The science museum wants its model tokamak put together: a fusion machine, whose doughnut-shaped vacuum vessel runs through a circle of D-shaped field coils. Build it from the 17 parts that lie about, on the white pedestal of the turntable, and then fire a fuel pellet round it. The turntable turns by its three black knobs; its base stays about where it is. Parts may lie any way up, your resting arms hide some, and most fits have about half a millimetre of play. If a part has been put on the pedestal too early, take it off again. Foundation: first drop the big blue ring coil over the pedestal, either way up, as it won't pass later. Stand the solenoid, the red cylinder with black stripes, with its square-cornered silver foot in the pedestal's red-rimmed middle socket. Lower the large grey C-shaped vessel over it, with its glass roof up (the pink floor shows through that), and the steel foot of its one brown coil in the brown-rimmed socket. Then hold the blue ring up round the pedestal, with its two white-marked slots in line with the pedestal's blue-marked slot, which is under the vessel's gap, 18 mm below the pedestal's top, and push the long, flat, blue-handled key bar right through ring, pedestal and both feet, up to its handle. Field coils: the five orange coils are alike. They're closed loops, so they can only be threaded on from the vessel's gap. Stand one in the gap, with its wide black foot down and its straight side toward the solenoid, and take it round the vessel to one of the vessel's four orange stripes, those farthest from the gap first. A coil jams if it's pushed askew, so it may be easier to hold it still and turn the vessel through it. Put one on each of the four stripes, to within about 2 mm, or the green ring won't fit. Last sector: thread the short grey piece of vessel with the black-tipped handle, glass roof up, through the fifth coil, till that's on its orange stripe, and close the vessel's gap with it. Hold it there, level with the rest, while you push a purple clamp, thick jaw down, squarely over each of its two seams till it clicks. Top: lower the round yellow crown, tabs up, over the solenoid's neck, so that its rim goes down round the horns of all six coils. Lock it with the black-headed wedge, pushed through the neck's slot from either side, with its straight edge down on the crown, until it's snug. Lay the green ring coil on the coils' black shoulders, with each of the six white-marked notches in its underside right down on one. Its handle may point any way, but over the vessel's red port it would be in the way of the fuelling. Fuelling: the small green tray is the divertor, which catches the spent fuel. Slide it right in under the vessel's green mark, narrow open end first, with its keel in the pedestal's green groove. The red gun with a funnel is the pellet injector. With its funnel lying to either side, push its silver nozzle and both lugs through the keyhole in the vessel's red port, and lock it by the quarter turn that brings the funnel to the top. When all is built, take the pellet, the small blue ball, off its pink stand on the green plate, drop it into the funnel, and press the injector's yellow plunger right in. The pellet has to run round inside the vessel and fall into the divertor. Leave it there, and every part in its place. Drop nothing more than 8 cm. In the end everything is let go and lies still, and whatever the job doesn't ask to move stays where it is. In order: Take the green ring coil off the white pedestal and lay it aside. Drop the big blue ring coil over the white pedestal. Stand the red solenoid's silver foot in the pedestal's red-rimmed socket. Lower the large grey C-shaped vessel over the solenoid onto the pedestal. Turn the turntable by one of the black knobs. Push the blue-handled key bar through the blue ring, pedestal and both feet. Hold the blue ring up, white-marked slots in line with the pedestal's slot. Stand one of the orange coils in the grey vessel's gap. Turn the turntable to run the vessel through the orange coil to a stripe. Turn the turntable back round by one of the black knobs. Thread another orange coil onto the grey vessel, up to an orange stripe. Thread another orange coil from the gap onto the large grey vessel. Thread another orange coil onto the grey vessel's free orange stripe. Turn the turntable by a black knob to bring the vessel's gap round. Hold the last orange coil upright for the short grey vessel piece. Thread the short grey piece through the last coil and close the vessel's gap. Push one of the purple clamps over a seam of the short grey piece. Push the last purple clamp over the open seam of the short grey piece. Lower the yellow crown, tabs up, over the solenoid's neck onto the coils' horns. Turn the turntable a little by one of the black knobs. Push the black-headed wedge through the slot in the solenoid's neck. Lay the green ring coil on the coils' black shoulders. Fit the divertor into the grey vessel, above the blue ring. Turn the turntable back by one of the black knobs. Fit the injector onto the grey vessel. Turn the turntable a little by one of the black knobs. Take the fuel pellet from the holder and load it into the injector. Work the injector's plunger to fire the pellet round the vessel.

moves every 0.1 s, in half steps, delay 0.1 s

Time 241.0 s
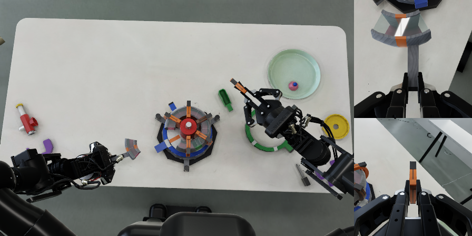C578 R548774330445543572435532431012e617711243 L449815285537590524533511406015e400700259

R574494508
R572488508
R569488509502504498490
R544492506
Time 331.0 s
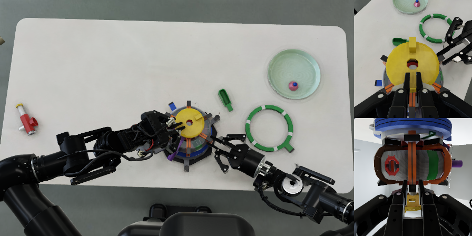C578 R524800297418526550552501585021e615741237 L502781305563570533547499412011e402730265

R539492476
R547498480496504500500
R553504485494510500500
R563516487492516500500
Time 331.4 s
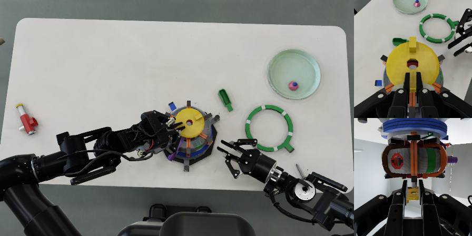C578 R534799293419526553555503583021e619736232 L502781305563570533547499412011e402729265

R567526487490518500500 Le500486504
R571532487490518498500 Le500486504
R548522490494512498500
R545522486494512498509 L500502498
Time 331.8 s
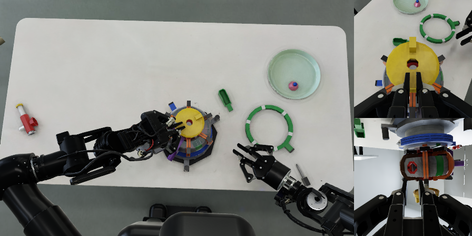C578 R545803291425529560564507576021e621734227 L502781305563570533547500412011e402728265

R557526483492514498509 L498504498
R571534481490516494506 L498502498
R545522486494510496500
R543520482494510496500 L500500498
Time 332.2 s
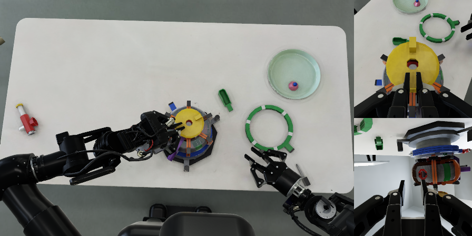C578 R555807289431533565570510570029e622733224 L501781304563570533547500412011e402728265

R557524479492514496500 L500502498498500502490
R571532473492516492500 L498502498
R543520480494508494500
R541520478494508494500e505496476
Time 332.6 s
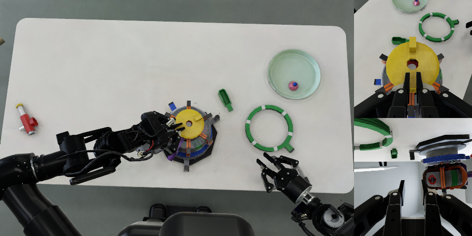C578 R566812285438538569577511563029e623731220 L502781304563570533547499412011e402728265

R555522475494510494500e505494470
R568528465492512492500
R545518478494508494500
R541516476494508494500
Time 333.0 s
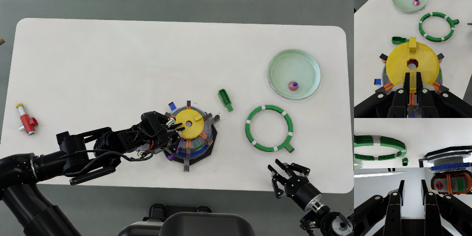C578 R576816280445544571582510557029e624730216 L501781304563571533547499412011e402728265

R552518467494510494500
R566524461492512490500
R543516474494506492500
R543512472494506494500
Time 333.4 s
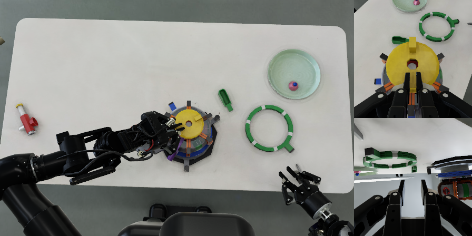C578 R586820275452549572585509551029e624728214 L501781304563571533547499412011e402727265

R552514465494508492500e501490476 Le500490502
R564520457489510489500e501488472 Le500490502
R541512470494506494500
R540512468494506492500
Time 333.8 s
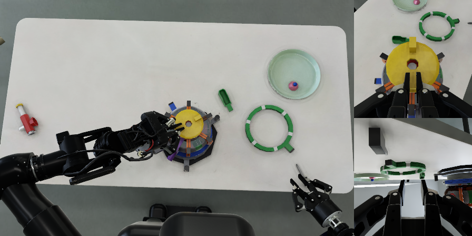C578 R596823268458555572588507546029e624726211 L501781304563571533547499412011e402727265

R546512468494506492500
R548512464492506492500
R539510470494506492500
R523506481496502494500
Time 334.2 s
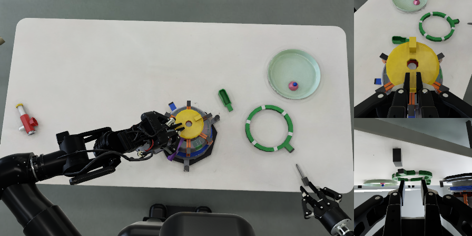C578 R604825263464559572591504542029e625725209 L501781304563571532547499412011e402727265

R519510489498502496500
R518514493498502496500e499508486
R512518493496502496500e497510484
R510514494
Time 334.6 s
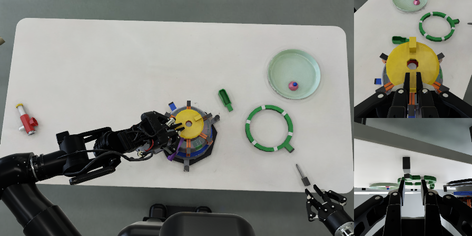C578 R608827262467562571592502540029e624725208 L501781304563571533547499412011e402726265

R508512494498502498500
R508512496
R508514496498502498500
R508512498
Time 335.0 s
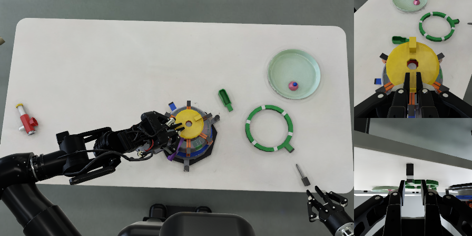C578 R609830261469563571592501539029e624727207 L501781304563571533547499412011e402726265

R504506498
hold
hold
hold
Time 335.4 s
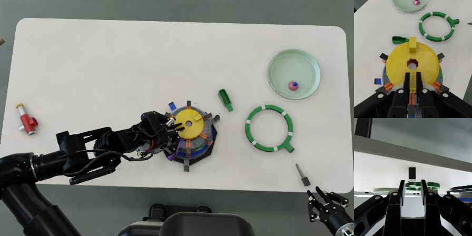C578 R610830261470564571592501539029e624728207 L501781304563571533547499412011e402727265

L500504500
L500508500
L500514500
L500516500
L500512498
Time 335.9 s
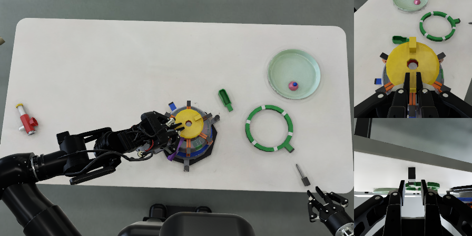C578 R610830261470564571592501539029e624728207 L501783304563571533547499412011e403727265

L500512498
L502516498
L502514498
L500512498
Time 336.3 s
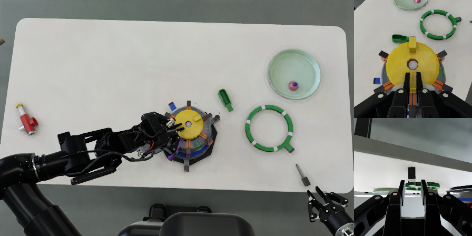C578 R610830261470564571592501539029e624728207 L501785304563571533547499412011e403728265

L500514498
L500512498
L500514498
L500516498
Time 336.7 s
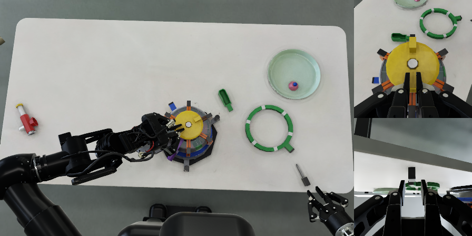C578 R610830261470564571592501539029e624728207 L501787304563571533547499412011e403729265

L500512498
L500512498
L500516498
L500514498
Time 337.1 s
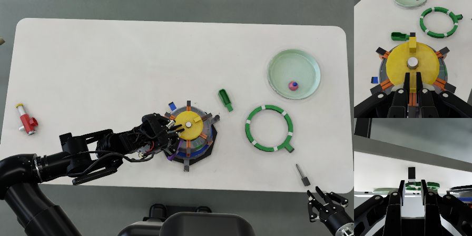C578 R610830261470564571592501539029e624728207 L501790304563571533547499412011e403730265

L500512498
L500514498
L500514498
L500508498
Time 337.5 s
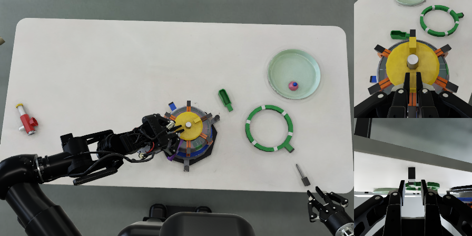C578 R610830261470564571592501539029e624728207 L501792304563571533547499412011e403731265

hold
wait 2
L500502498500500500514
L500502498500500498509
L500500500500500500506
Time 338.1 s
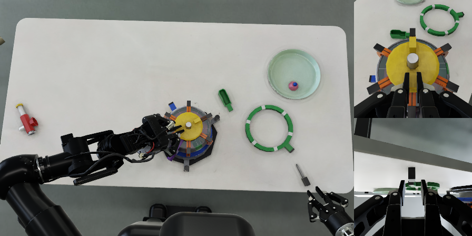C578 R610830261470564571592501539029e624728207 L501792304563570533547499412020e403732265

hold
hold
hold
L490486494
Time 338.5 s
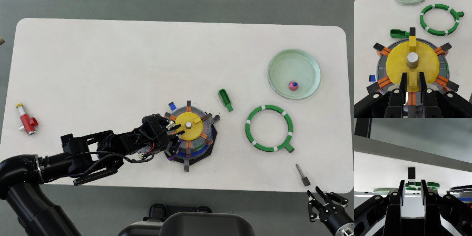C578 R610830261470564571592501539029e624728207 L501792304563571533547499412020e403731265

L479474489
L473470487
L471468487
L470472503500496494500
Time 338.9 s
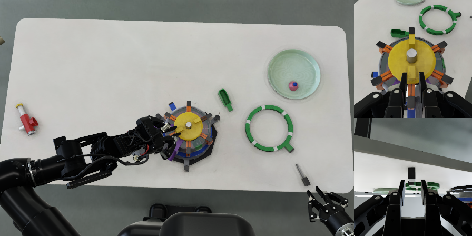C578 R610830261470564571592501539029e624728207 L497788302563571532547499412020e400728262

L469474522500492490500
L462500544501490488500
L459520556503488486500
L455534554501488488500
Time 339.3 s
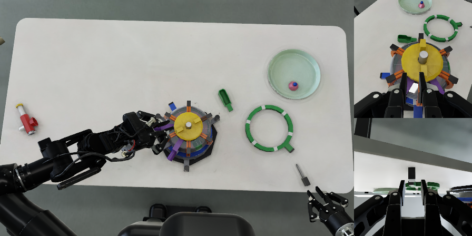C578 R610830261470564571592501539029e624728207 L491785309568563537551496414020e395727257

L456542542502492492511
L452550536504496494511
L453554530504498494507
L455560520502500498500
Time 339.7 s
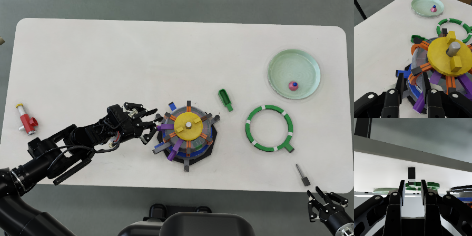C578 R610830261470564571592501539029e624728207 L483792316570558541553495415029e394730255

L456564508502502502500
L458562504504504502500
L468568500502504502500
L476574497500506504500
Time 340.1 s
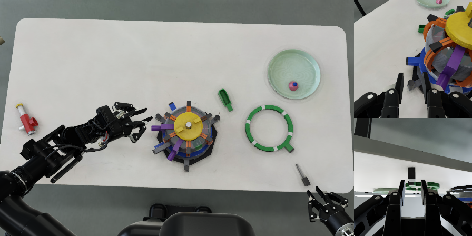C578 R610830261470564571592501539029e624728207 L474805319571557541551498414030e395735254

L484572493500508504500
L504570502
L522568507
L530560507500502500500
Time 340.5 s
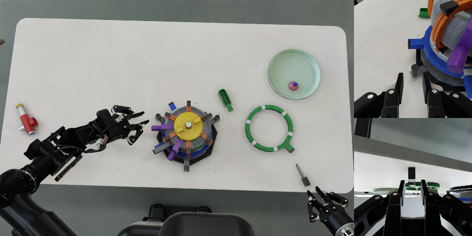C578 R610830261470564571592501539029e624728207 L474819320572558539548500412030e399742256

L520538503
L522526505
L525524511
L524522509
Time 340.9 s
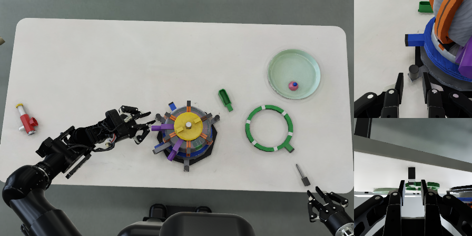C578 R610830261470564571592501539029e624728207 L479826321572558539548500412030e404747259

L520516509
L516512507
L514510507
L512508505
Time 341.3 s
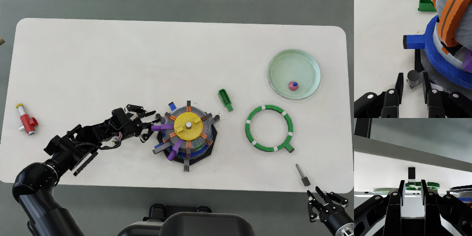C578 R610830261470564571592501539029e624728207 L482828323572558538548500412030e408750260

L512508505
L512508505
L510508506
L506504504
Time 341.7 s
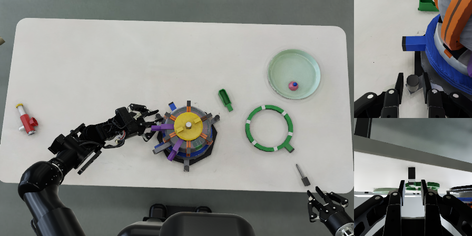C578 R610830261470564571592501539029e624728207 L484830324572558538547500412030e411752261

hold
hold
hold
R497510512 L500500500500502500488
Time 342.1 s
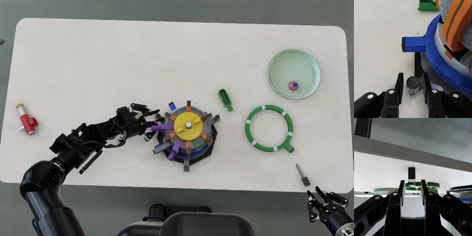C578 R610830261470564571592501539029e624728207 L485830324572558538547500412030e411752262

R491520522498500498500 L500500500500502500488
R487522529 L494500492500502500492
R487518529 L489500481500504500500
R491514522 L482502465500510500500
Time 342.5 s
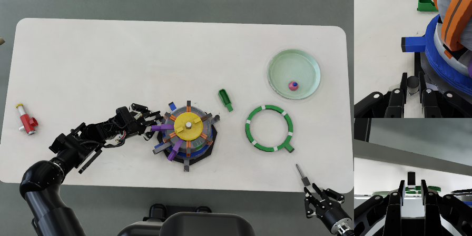C578 R608835264470565570592501539029e624731208 L484830323572558538546500411019e410751261

R493510518 L482504451498514500500
R499506512 L485504445498516500500
R500502506 L489504442498516500500
R500500504500498500471e497504488 L493504444498516500500
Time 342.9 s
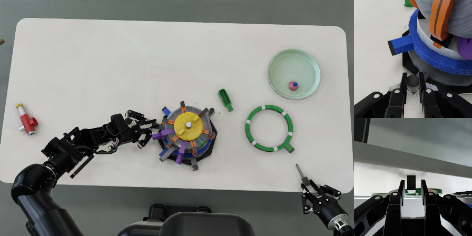C578 R608836266470565570592501539029e623733208 L480830314576558531537501407019e406749259

R500498502500498500471e497504488 L498502450498514500500
R502500500502500500483 L500502460498510500500
R500500498500500500486 L501502478
R500500502500500500486 L502502490
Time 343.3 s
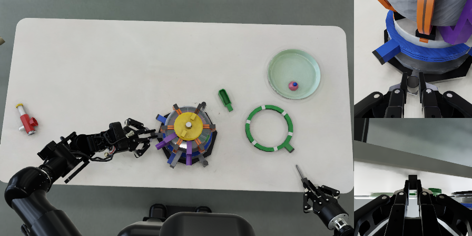C578 R607836267469564570592501539014e623734207 L480830307577558525531501405019e404748258

R500500502500500500486 L500502494
L500502494
L500502494
L500502494
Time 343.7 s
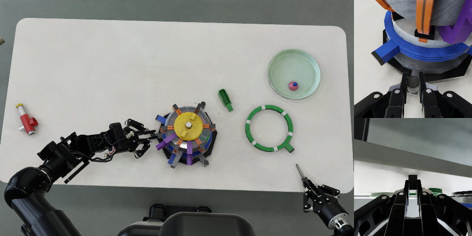C578 R607836267470564570592501539014e623733207 L480830307577558525530500405019e404748258

R500492500 L500502496
R500484500
R502486500
R504488500
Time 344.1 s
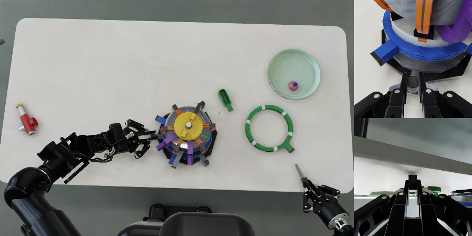C578 R607835267469564570592501539014e623732207 L480830307578558525530500405019e404748258

R504486500
R504482502
R504482502
R504484502 Le502492508
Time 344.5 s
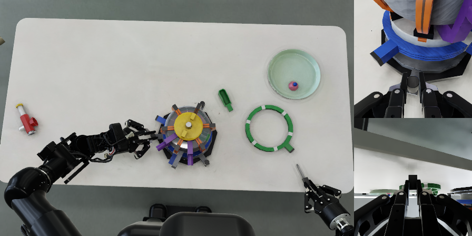C578 R607831267469564570592501540014e624729207 L480830307578558524530500405019e404748258

R504490502 Le502492510
R504494502 L500496504
R504496502 L502496504
R504498502 L500498504
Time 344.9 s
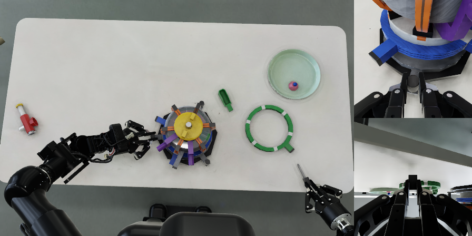C578 R607830267469564570592501540014e624728207 L480830306578558524530500404018e404748258

hold
hold
hold
hold
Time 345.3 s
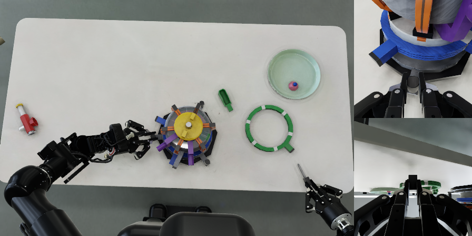C578 R607830267469564570592501539014e624727207 L480830306578558524530500405018e404747259

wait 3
R488484507500498502490
R477466513
R459464524500494506490
R443470529500490508490
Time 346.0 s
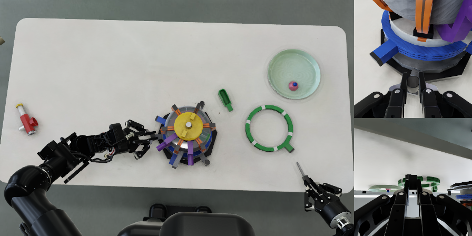C578 R603826269467564569591503541014e625724208 L480830306578558524530500405018e404747259

R438472533500490508490
R438474535500488508490
R436474535502486508490
R436476535502486506490
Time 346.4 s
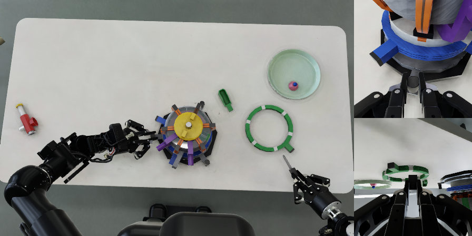C578 R591821275458562566588508548014e625722210 L480830306578558524530500405018e404747259

R436476533502486506490
R434472533502486506490
R431472531502486506490
R431468531502484506490
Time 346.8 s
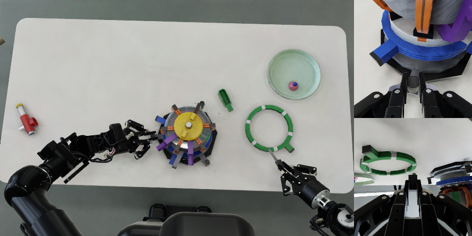C578 R579816282451561562583511555014e625723212 L480830306578558524530500405018e404747259

R433466531502484504490
R435464531504484504490
R426454534504480504490
R414446536504474502490
